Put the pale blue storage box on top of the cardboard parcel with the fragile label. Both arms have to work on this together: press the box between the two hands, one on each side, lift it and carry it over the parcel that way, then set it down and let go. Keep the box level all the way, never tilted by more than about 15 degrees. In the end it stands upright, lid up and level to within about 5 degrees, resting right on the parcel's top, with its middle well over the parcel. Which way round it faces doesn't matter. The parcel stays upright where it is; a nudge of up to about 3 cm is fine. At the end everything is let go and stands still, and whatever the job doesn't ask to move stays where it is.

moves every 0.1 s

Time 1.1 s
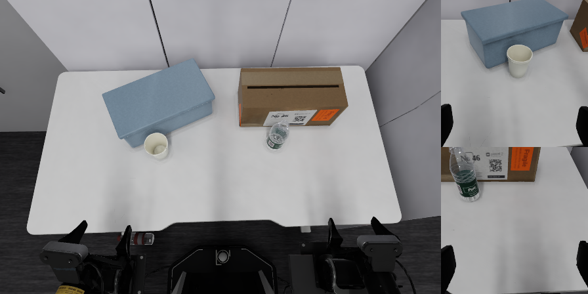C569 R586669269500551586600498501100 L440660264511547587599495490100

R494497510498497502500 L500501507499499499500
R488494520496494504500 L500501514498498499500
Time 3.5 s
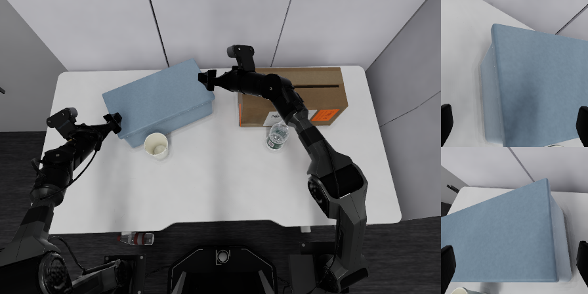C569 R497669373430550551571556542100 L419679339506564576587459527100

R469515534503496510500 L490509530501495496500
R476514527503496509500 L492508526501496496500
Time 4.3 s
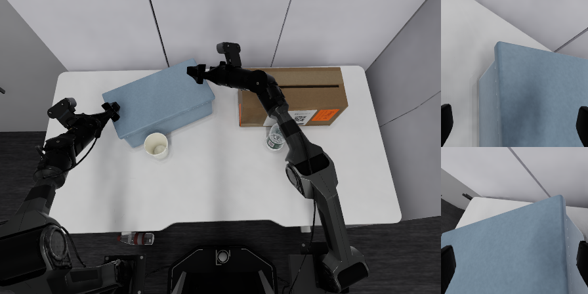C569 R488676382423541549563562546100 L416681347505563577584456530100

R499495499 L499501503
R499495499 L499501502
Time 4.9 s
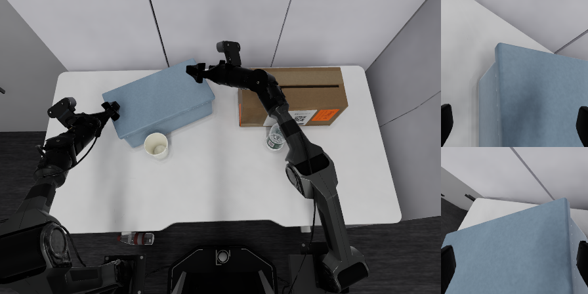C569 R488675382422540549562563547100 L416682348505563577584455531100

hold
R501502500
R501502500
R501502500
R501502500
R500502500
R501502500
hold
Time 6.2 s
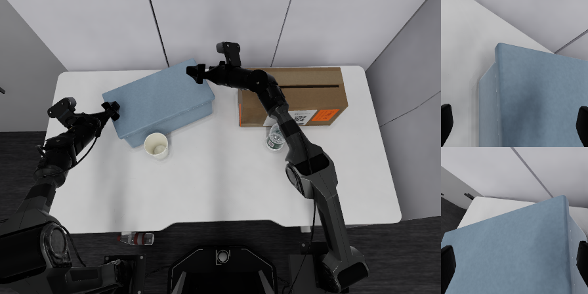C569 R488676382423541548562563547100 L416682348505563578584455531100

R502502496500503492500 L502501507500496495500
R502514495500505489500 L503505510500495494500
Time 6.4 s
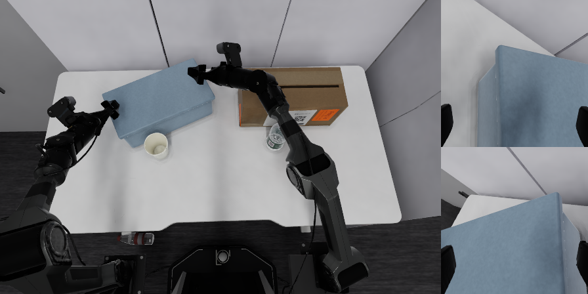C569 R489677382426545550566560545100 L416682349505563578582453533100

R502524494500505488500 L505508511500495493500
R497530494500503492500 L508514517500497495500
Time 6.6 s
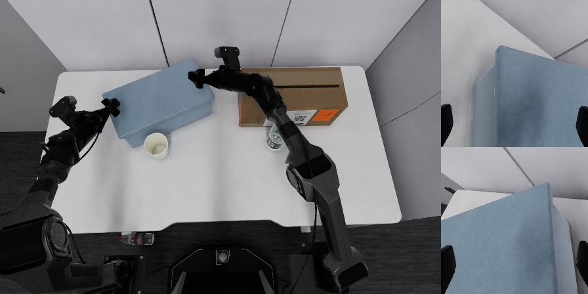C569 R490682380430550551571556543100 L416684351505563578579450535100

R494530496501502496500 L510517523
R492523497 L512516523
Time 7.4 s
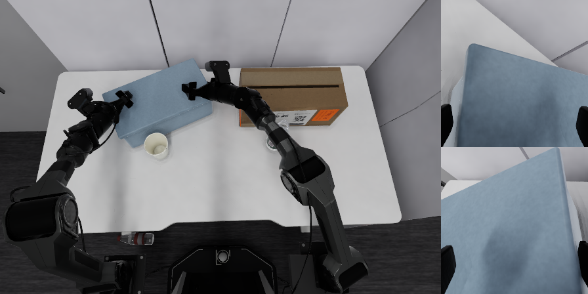C569 R483690377431551552572554543100 L423690361504563578578449536100

R481494488499498501500 L520493504501504495500
R478487486499497502500 L522489503501505496500
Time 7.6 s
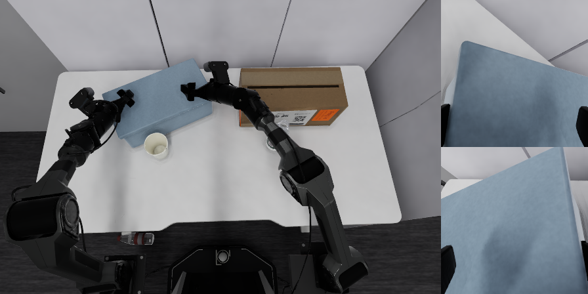C569 R483690376431551552573554543100 L423689362505563578577448537100

R471478481499495503500 L528484503502507494500
R466469476500493504500 L533478503502509494500
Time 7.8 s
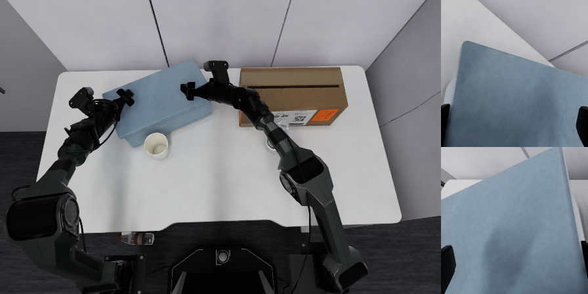C569 R483690376432552551573554542101 L423689362505563577576447538100

R461459472501492505500 L538473503503510494500
R458449470503491507500 L540467503504511494500
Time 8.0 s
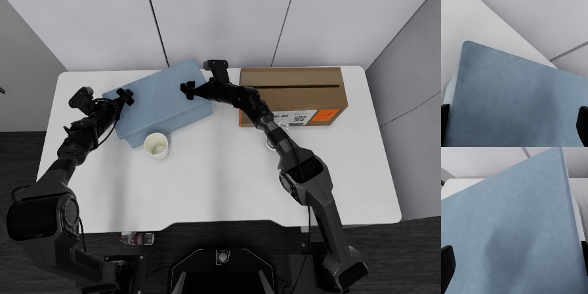C569 R483690376432553550573555541101 L423689362505564577576448539100

R454440468505491508500 L542461504505512495500
R455431469507491508500 L541456505506511496500
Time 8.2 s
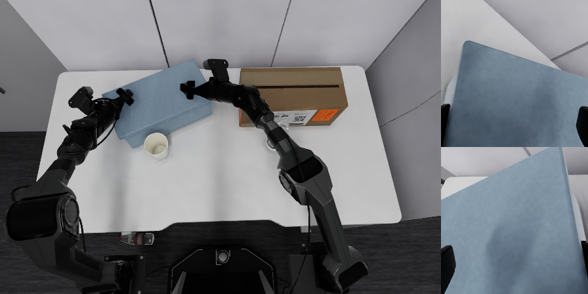C569 R483689376432555549573556539101 L423689361505565576575448540100

R455422470510491509500 L539450506507511497500
R456417470511492509500 L538444506508511497500
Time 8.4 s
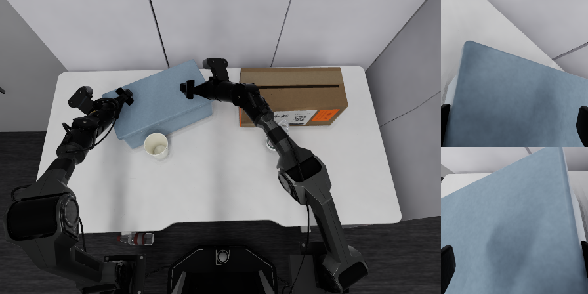C569 R483689375433557547574555538101 L423689361505566575575448541100

R457411471513493510500 L537439507509511497500
R459405471514495511500 L538432510509512497500
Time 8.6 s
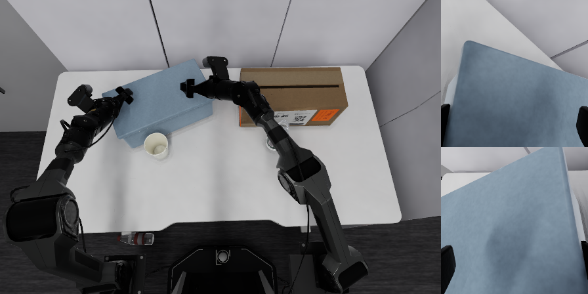C569 R483688375433558547575555538101 L423688361506567574575448541100

R460401471515497512500 L538428512510513498500
R463393469515499513500 L539421514510514498500
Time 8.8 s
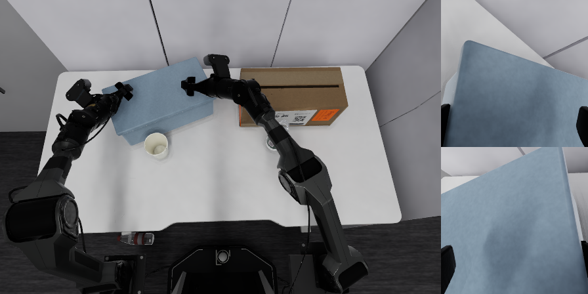C569 R485685376436559549576554535101 L425683363509567574576448538100

R465385468516501513500 L540417515510514497500
R470377466516503513500 L546407516510515497500
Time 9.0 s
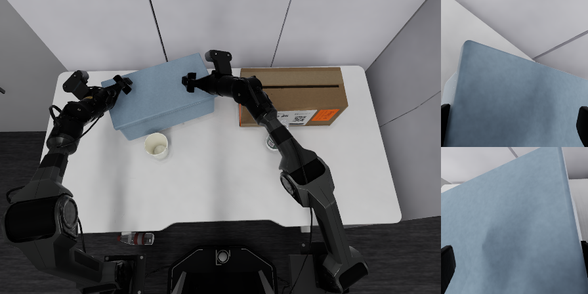C569 R487679375439559553579554531101 L426677366513566574578447534100

R474373464517505514500 L551402516510516497500
R482367462517505514500 L561394513509517497500
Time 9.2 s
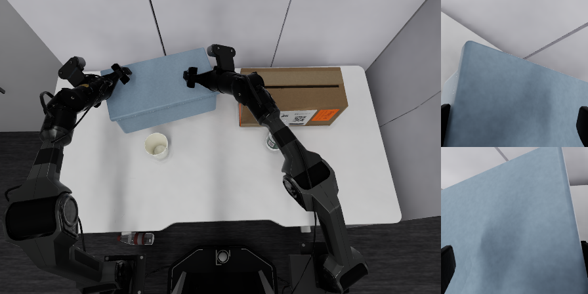C569 R489671374444559557581553525101 L428667369517566573580447529100

R489362461517504515500 L571388509509517497500
R499363462517501514500 L583388501510516496500
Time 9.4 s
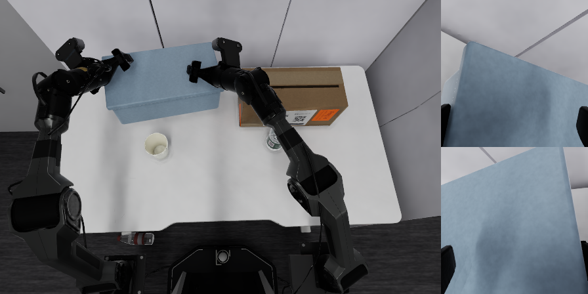C569 R494663372448561560583552519101 L432656372521567571582449524100

R506364464518499514500 L591390492511515495500
R517369468519496514500 L601399485512513492500
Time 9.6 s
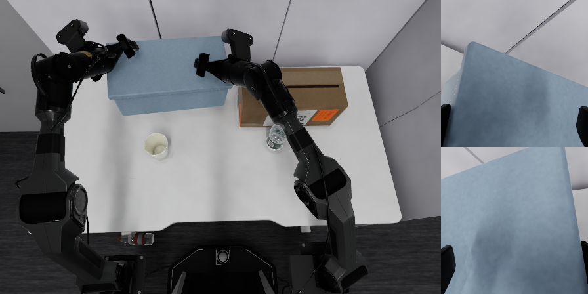C569 R501654370451562561585551515101 L440646374522567570584450521100

R524376471520494514500 L608406479512512490500
R531387475520491514500 L615416476513511487500
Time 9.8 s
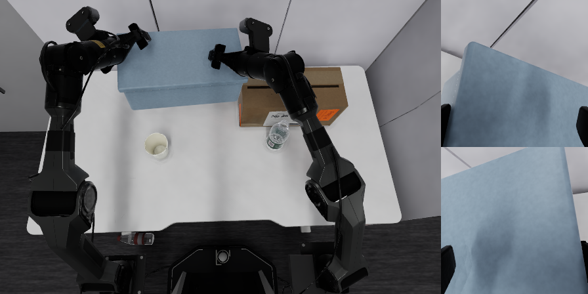C569 R512646370452562562585551514101 L450638374524567571584449519100

R534398478520490514500 L617423474514511486500
R536412481520490513500 L619432473515511484500
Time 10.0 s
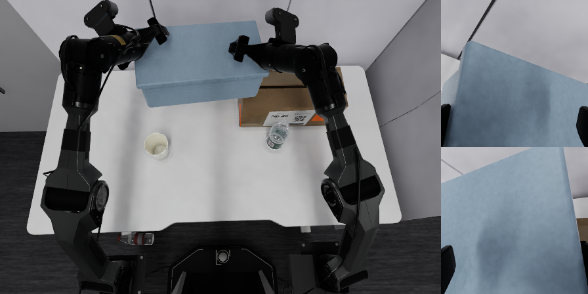C569 R521641370451561562584552515101 L460635373526566571584448518100

R535423483519490511500 L619437473516511482500
R533434486518490510500 L617441474518511480500
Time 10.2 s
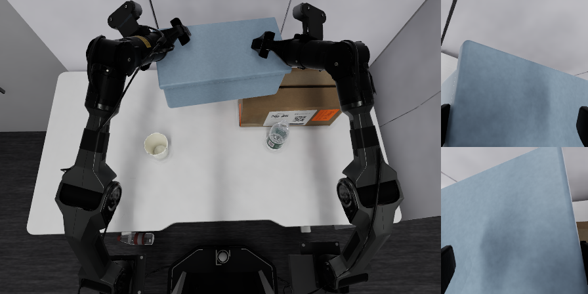C569 R538638371450560562584552516101 L476634372529565570582445516100

R531441488518490509500 L615441475520511478500
R530449490517490508500 L613439477523512476500
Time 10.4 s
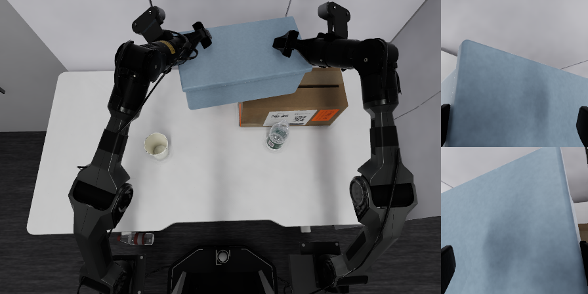C569 R548638372450560562583552517101 L486636372532563571580443515100

R528454492516491507500 L612437477525512475500
R521459494515492506500 L605437478525512474500
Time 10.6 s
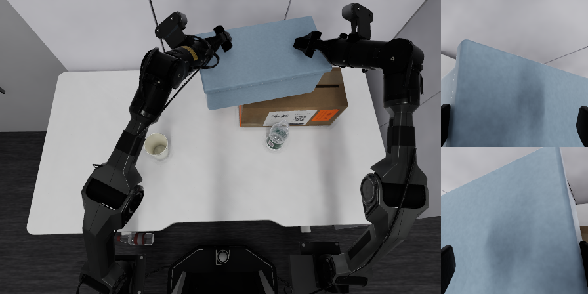C569 R564639373450559563584552517101 L502639372537558572577437511100

R513463495514492506500 L597436477525512474500
R502468496513492506500 L585434476524511475500
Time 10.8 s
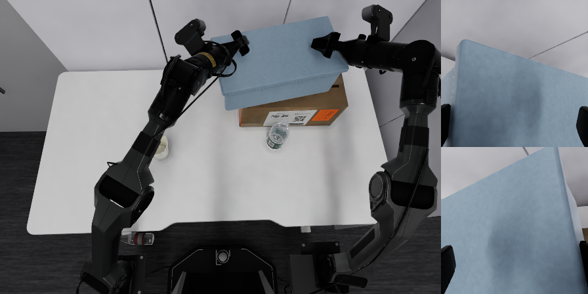C569 R575641374452559565584551517101 L512643373542554573574433508100

R493471497512491506500 L577431475524511476500
R484471497511491506500 L567426474524510477500
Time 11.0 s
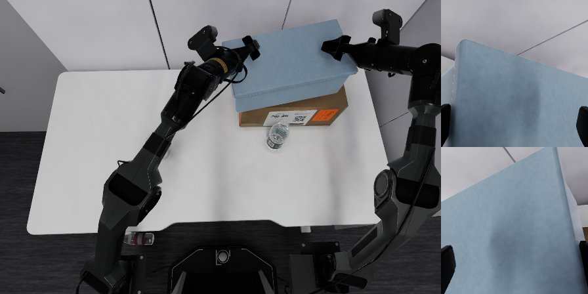C569 R582644375452559565585551516101 L519647374544552573572430506100

R478470497511491505500 L561421474525510477500
R470467496511491505500 L553417473525509478500
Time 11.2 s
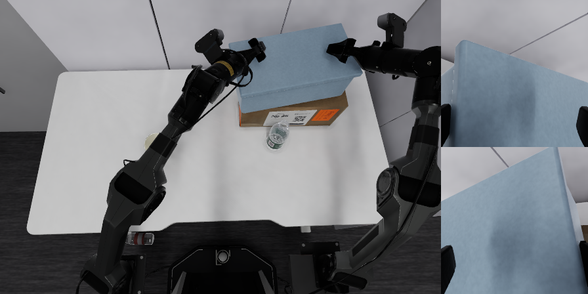C569 R586648376453560565585551515101 L523648375546548575569428503100

R464465496512491505500 L548419471523509480500
R459467496511491506500 L544429470520509482500
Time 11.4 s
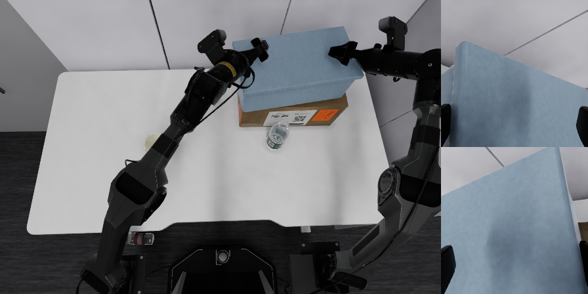C569 R588650376453560565585551514101 L524648376548544576568427500100

R456470496510491507500 L541438471517508483500
R458473496509492506500 L537449473515507486500
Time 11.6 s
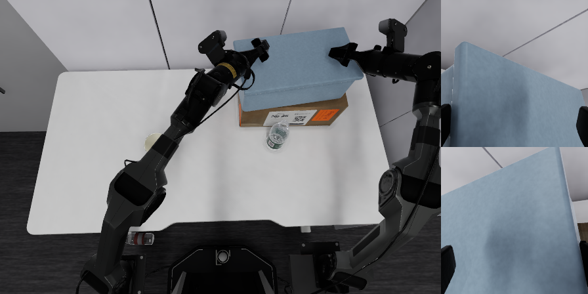C569 R588651376453559566585551514101 L525648376548543577567426499100

R461481496507492505500 L534461475513507488500
R468490498505494504500 L529472479511506491500
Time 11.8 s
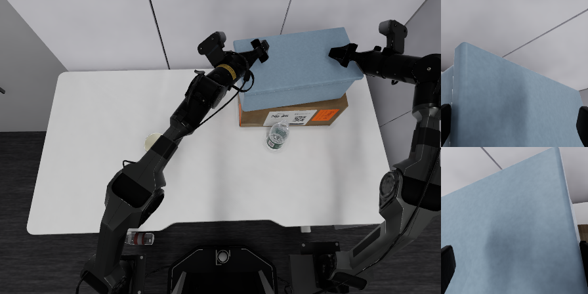C569 R588651376453558567585551515101 L524647376548540578566425498100

R475498499504495503500 L524483483510505493500
R484504500502497502500 L518493487508504497500
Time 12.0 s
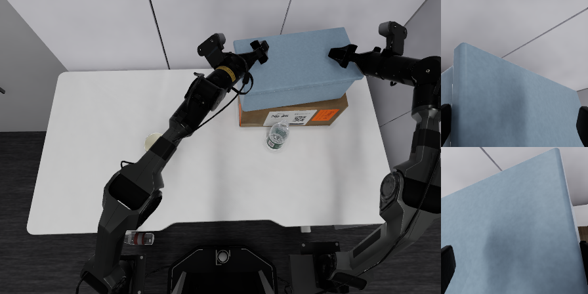C569 R588651376454556568585551515101 L524647376549538579566425495100

R492510501501498501500 L512503492506504500500
R503508503501500499500 L504503494505503501500
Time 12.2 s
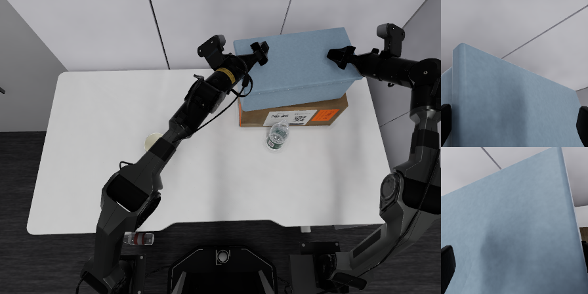C569 R588653376453555569584551517101 L524648376550535579566426491100

R514504504501501498500 L495502496504502503500
R521499502 L488499493
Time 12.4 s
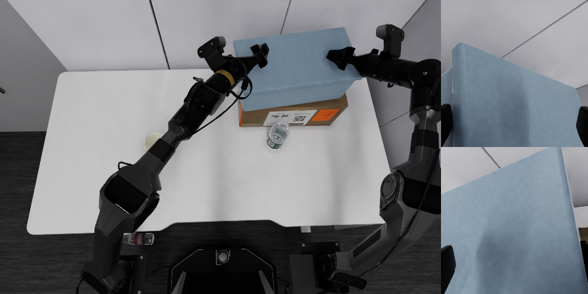C569 R589653377453555569585550517101 L524649375550535579567427489100

R525495500 L480496489
R529489490 L472487480
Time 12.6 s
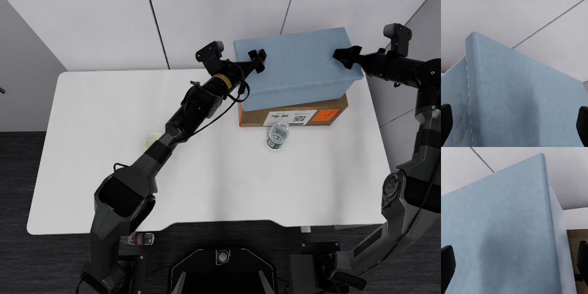C569 R593652376454555570585550516101 L522651372550537578568428490100

R530484481 L465480473503500499500
R528481476501500499500 L466477469503500498500
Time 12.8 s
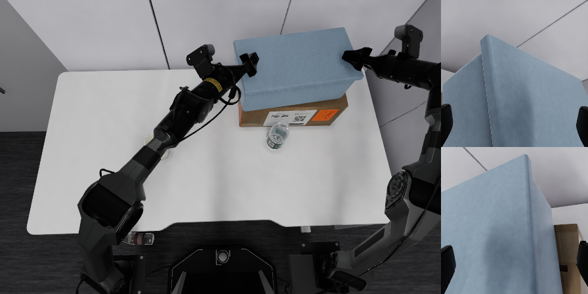C569 R599651373455556569585550515101 L516648368551537578568428490100

R526476474 L469478467503500498500
R515481482 L480483478503499499500
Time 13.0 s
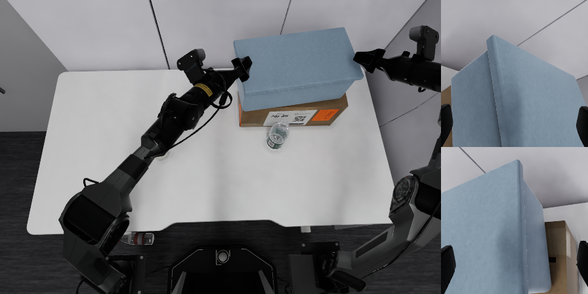C569 R603647370456555570586549516101 L512646362551536578567427489100

R505490491 L489488489
R500496497 L494493497
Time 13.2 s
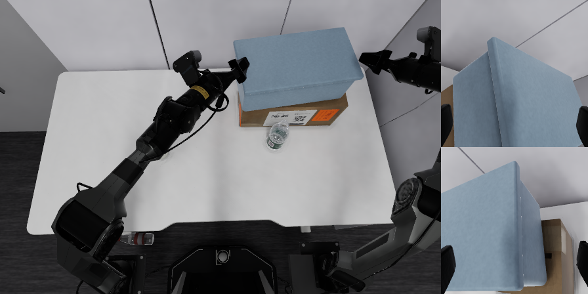C569 R605646368456555571586549515101 L511644361551535579567426489100

R498497499 L496495498
R498497499 L496495498
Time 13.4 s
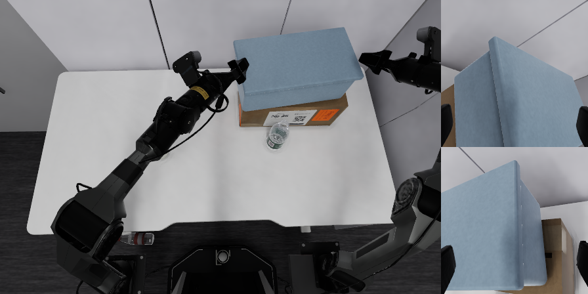C569 R605646368456555570586549516101 L511644361551535579567427489100

R498497499 L497494498
R498497500 L498495499
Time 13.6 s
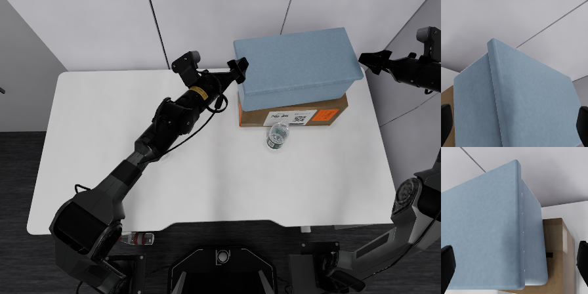C569 R604646368455555570586549516101 L510644361551534579567426489100

R498497500 L499498500
R499497500
